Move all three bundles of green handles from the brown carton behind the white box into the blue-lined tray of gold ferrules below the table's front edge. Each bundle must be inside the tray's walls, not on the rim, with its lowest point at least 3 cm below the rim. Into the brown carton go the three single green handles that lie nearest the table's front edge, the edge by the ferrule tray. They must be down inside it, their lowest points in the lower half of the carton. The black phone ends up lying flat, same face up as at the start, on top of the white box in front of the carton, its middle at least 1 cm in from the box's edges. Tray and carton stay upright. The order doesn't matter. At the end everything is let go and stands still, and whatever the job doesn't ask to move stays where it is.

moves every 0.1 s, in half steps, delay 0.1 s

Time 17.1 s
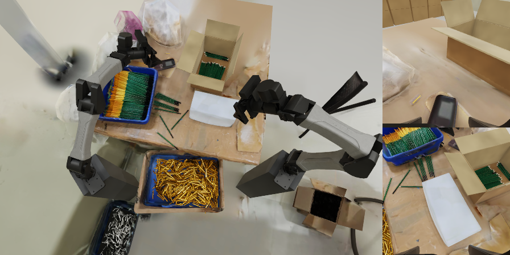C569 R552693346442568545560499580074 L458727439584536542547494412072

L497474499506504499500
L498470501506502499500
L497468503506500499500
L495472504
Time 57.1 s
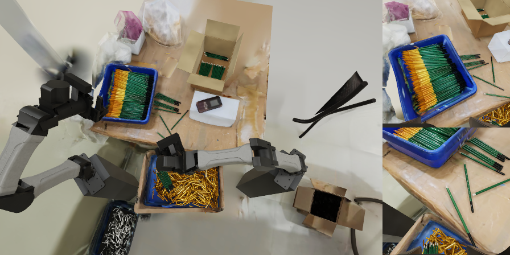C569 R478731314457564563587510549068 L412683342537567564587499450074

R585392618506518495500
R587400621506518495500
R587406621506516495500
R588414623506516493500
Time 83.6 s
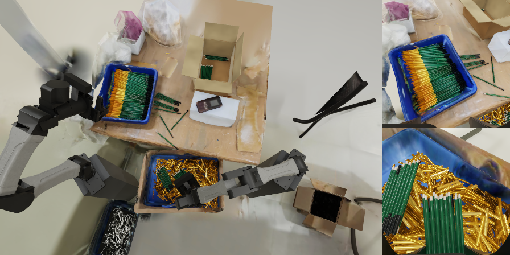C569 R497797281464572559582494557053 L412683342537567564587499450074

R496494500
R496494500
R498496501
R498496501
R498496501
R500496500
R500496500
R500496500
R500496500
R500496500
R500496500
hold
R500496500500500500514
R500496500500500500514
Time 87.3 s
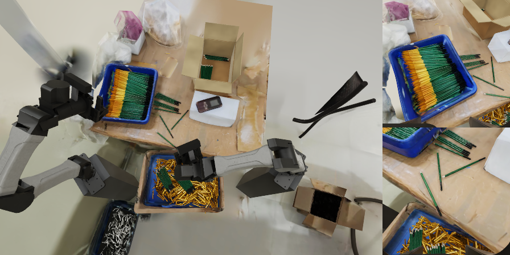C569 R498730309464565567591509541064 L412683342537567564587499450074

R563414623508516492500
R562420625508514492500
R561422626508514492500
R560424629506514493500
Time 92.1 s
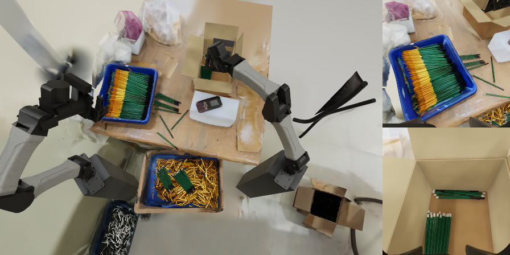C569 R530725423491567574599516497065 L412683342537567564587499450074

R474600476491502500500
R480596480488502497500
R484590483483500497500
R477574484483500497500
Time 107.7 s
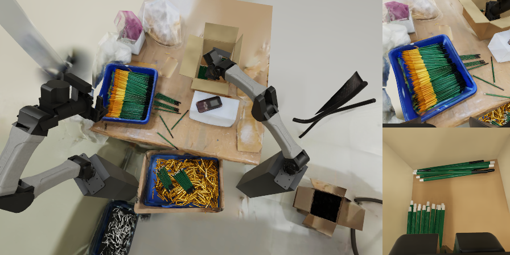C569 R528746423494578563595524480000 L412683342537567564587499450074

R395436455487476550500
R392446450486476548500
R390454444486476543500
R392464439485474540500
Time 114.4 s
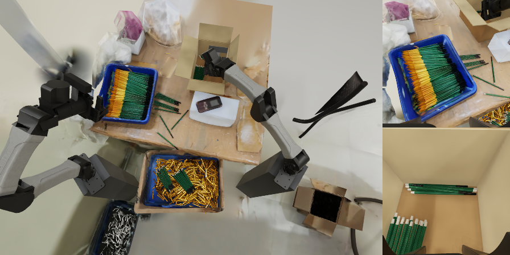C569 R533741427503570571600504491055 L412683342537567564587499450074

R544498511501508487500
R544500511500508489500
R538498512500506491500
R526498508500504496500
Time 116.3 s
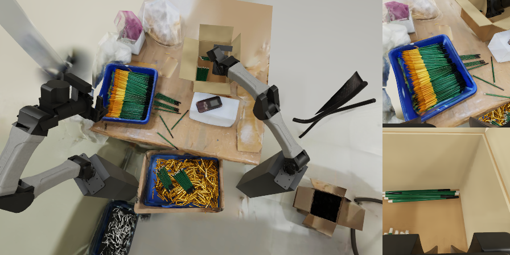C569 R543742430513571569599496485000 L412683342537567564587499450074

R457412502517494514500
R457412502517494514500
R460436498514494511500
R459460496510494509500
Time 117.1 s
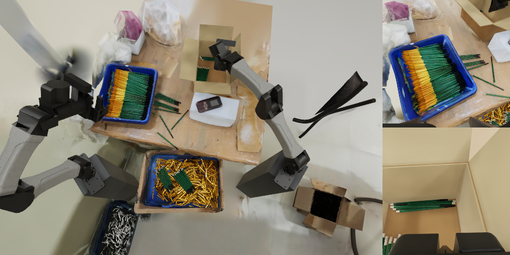C569 R543732431511568573599500485000 L412683342537567564587499450074

R467480495505494506500
R470480496505494506500
R474486496504496505500
R483488497
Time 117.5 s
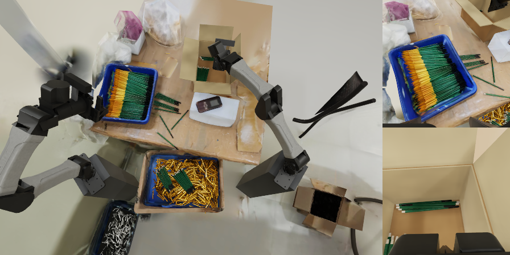C569 R540731430509566574599502487000 L412683342537567564587499450074

R492488501
R499494503
R502498504
R504506500
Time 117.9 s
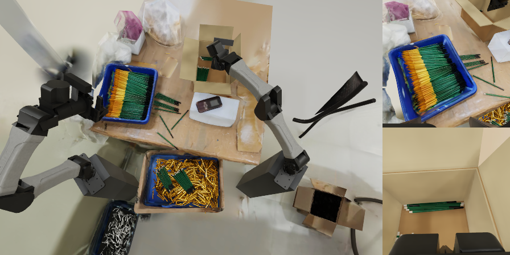C569 R538729431507565576599503487000 L412683342537567564587499450074

R504508498
R502508499
R501508497
R501508497
R501508497
R502508499
R504508498
R497508497496498502500
R490510493494496505500
R478512490492492512500
R468512488490490517500
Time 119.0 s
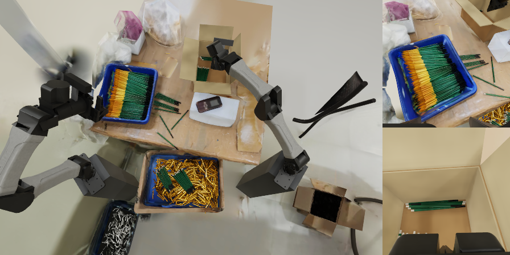C569 R537729430504567574599506489000 L412683342537567564587499450074

R459514481485486524500
R452514475480484529500
R447516469477482532500
R445514465476482535500
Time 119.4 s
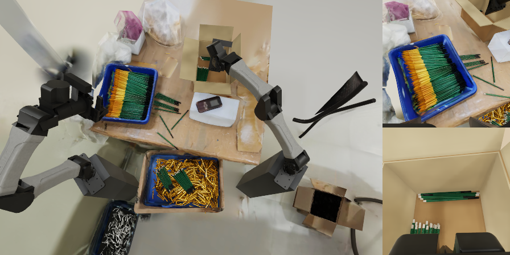C569 R530732426491573568598518495000 L412683342537567564587499450074

R446514463473482534500
R450516457469482534500
R456518450466482533500
R455518452466482533500
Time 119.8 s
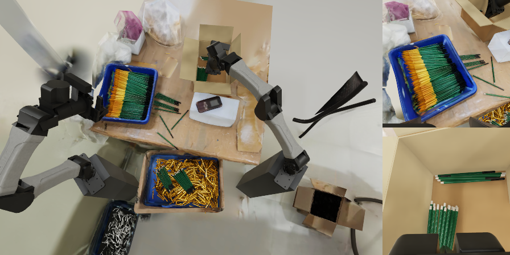C569 R523733420475578558595531499000 L412683342537567564587499450074

R464524448462484528500
R470530443460486524500
R469530450464488523500
R476542451463490521500
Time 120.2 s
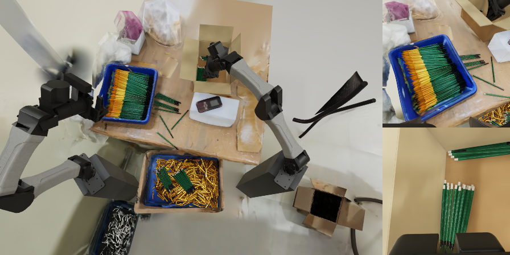C569 R516733411458581540589546500000 L412683342537567564587499450074

R484550455463492514500
R492556458463492510500
R496558467470494507500
R496556480478496505500
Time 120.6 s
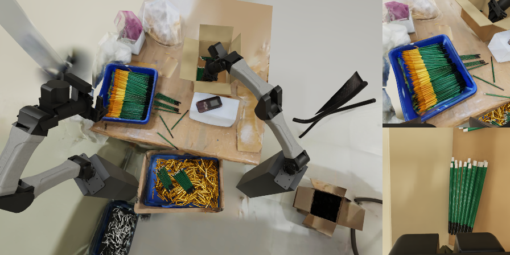C569 R514733404449582526585553497000 L412683342537567564587499450074

R501558488482500499500
R508556492485500496500
R509554496489502494500
R507552501491502495500
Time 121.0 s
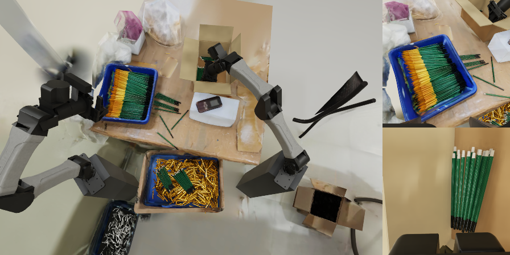C569 R513733402447582522584555495000 L412683342537567564587499450074

R508552503491502495500
R508552503491502495500
R508550503493502494500
R506536504
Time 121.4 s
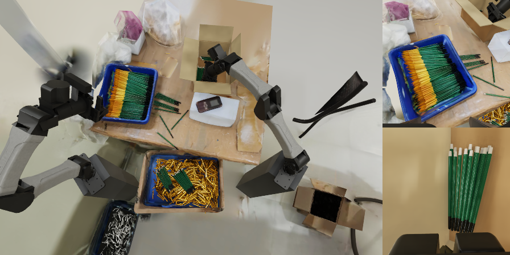C569 R513738402449584520584553493000 L412683342537567564587499450074

R502512504
R499496503
R497490503
R499492503
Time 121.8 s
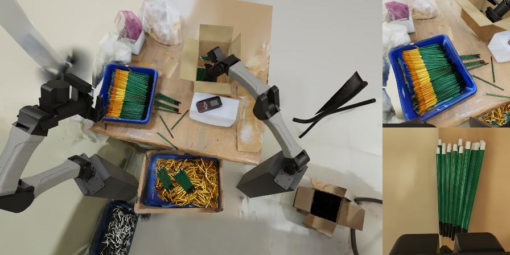C569 R514741402450584519585552492000 L412683342537567564587499450074

R499492503
R500496500
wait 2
R498498495497498503500
R494500487494494505500
R492506482492494506500
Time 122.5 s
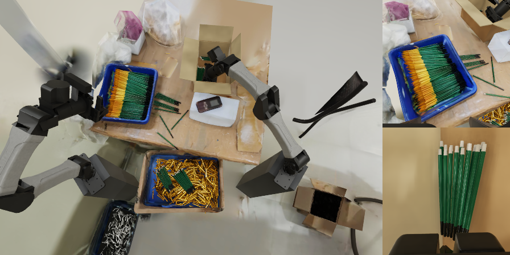C569 R514740402449584519585553492000 L412683342537567564587499450074

R491512480490492507500
R494524481489494505500
R496534480487494501500
R500544480487496499500
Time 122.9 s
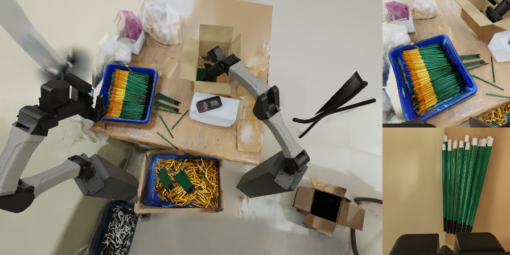C569 R513739401446583516583555493000 L412683342537567564587499450074

R502552484488496497500
R503550483488496497500
R503550483488496497500
R502538484490496498500
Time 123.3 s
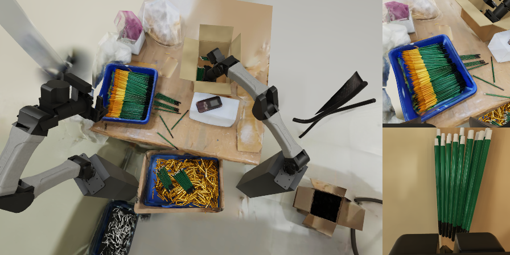C569 R513744400447584514584554492000 L412683342537567564587499450074

R500528485491496500500
R498522486493496499500
R498522486493496499500
R499522487494496501500
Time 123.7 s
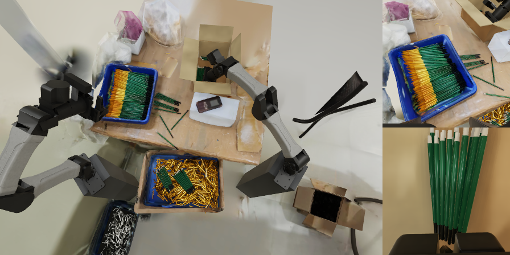C569 R513745400448584513584553491000 L412683342537567564587499450074

R499522487494496501500
R500522485493496499500
R501520487493498499500
R501520488
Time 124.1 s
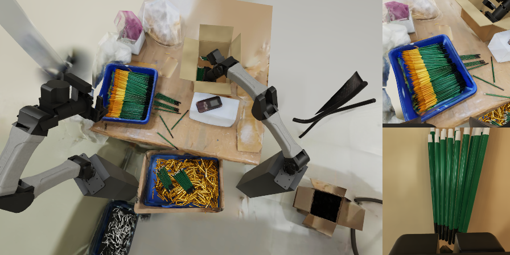C569 R513745400447584512584554491000 L412683342537567564587499450074

R503520492
R504516494
R502510495
R502508495
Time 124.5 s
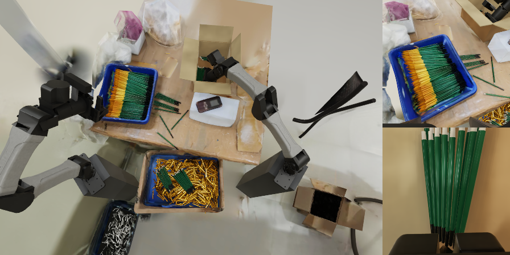C569 R513746399447584510583554490000 L412683342537567564587499450074

R503508497
R503508497
R503506497
R503508497
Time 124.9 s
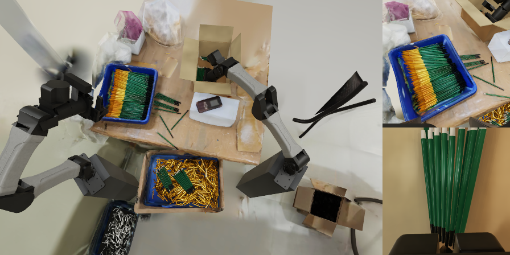C569 R513747399446584510583555490000 L412683342537567564587499450074

R503506497
R503506497
R503506497
R503506497
R503506497
R506504504504502494500
R511502510507504490500
R514500516510506489500
R518500520511508486500
R522500525514510483500
R525500532518512481500
R530498537520514480500
R534498542523516477500
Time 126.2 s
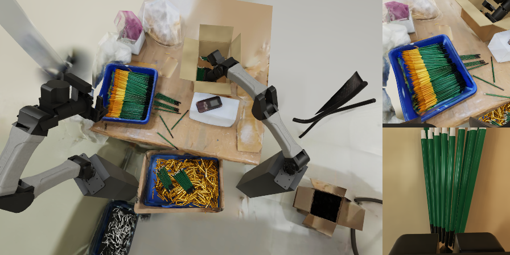C569 R513747399446584510583555490000 L412683342537567564587499450074

R539500548524518474500
R543498553525520473500
R548498558527522473500
R552498562528522470500
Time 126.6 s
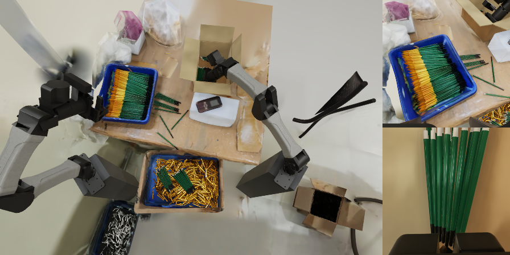C569 R513747399449585513585552490000 L412683342537567564587499450074

R553498564528522470500
R557498569528524470500
R554498568528522474500
R553498566527520477500
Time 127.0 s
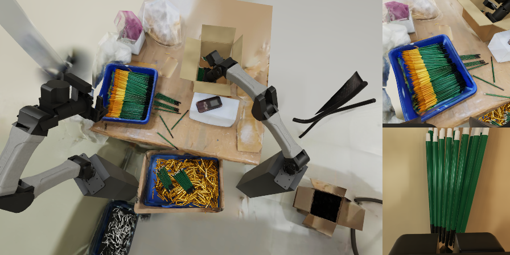C569 R514747400453587516587549490000 L412683342537567564587499450074

R553498564524518476500
R553498564524518476500
R551498565525518478500
R544498559521514484500
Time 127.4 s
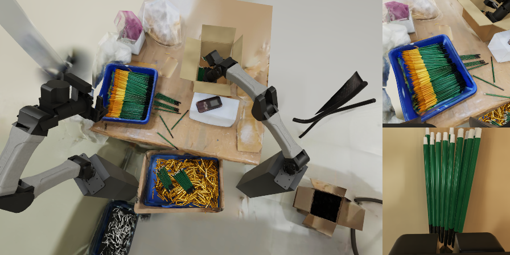C569 R515747401457588519588545489000 L412683342537567564587499450074

R543498557520514487500
R543498557520514487500
R545498557519514485500
R543498557519514485500
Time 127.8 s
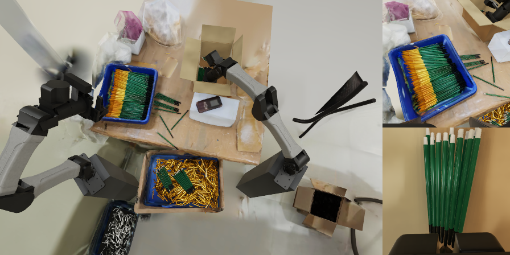C569 R515747401457588519588545489000 L412683342537567564587499450074

R544498559519514485500
R544498559520514487500
R544498559520514487500
R542500556518514487500
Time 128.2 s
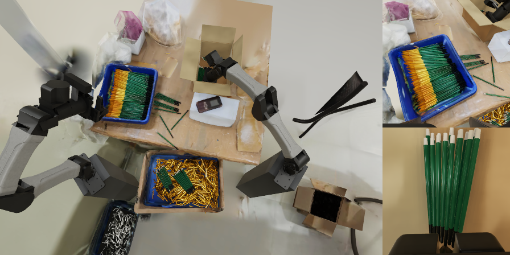C569 R515747401458588520589545489000 L412683342537567564587499450074

R542500556518514487500
R542498556518514486500
R542500556518514486500
R540498556518514487500
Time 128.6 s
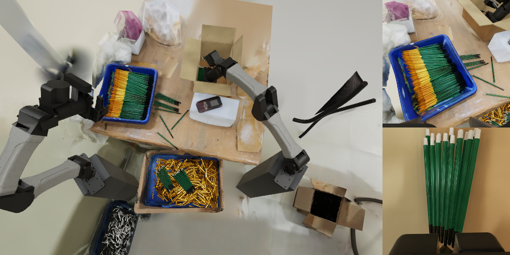C569 R516746401459589521589544489000 L412683342537567564587499450074

R538498551516512491500
R536498547513510490500
R536500547513510490500
R535498548514510492500
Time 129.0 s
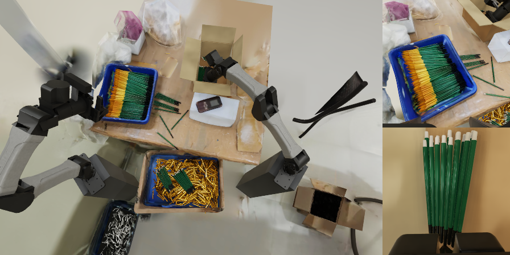C569 R517746403460589523590543489000 L412683342537567564587499450074

R530498539510508493500
R524500529508508494500
R517500523506506495500
R511500515505504498500
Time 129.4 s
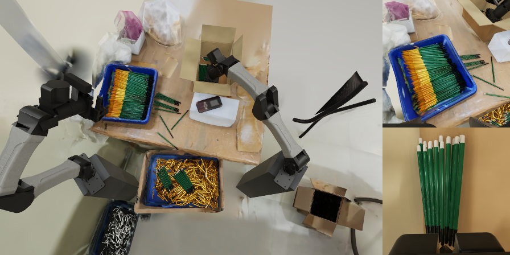C569 R519746406462589527590542488000 L412683342537567564587499450074

R510500513505504498500
R511500510
R511500510
R511500510
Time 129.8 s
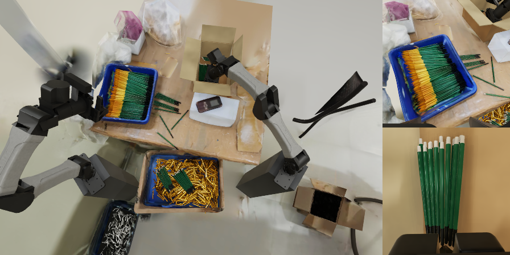C569 R519746406462589527590542488000 L412683342537567564587499450074

R511500510
R511500510
R511500510
R511500510
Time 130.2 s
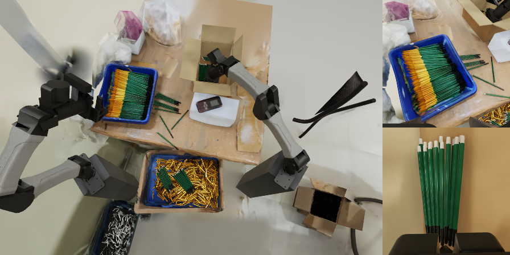C569 R519746406462589527590542488000 L412683342537567564587499450074

R511500510
R516502517508500492500
R522502521512498488500
R526504528515496485500
R532504532518496481500
R533504534520494480500
R529506526518494481500
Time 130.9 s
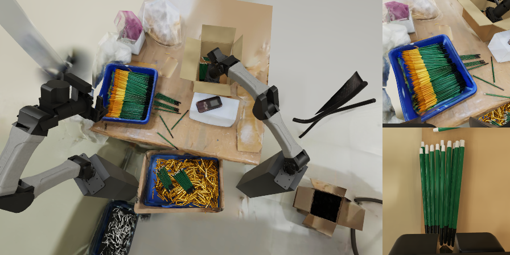C569 R522746409467588532593537494000 L412683342537567564587499450074

R529506526518492481500
R535506528519494478500
R539506533520494476500
R545506537522496475500
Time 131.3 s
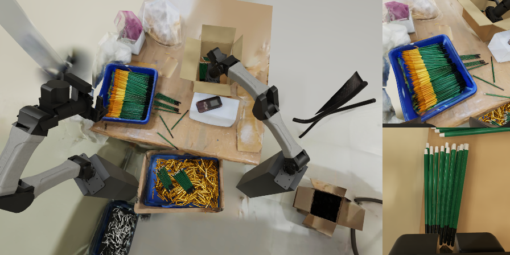C569 R522746410468588534594534501000 L412683342537567564587499450074

R549506542523498472500
R549506537519498474500
R551506536519498474500
R554506537520498471500
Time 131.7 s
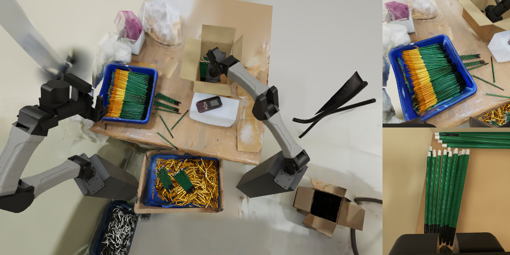C569 R524746413472587540596527507000 L412683342537567564587499450074

R549506531515500476500
R544506526511502480500
R544506524510504483500
R542506525509506485500
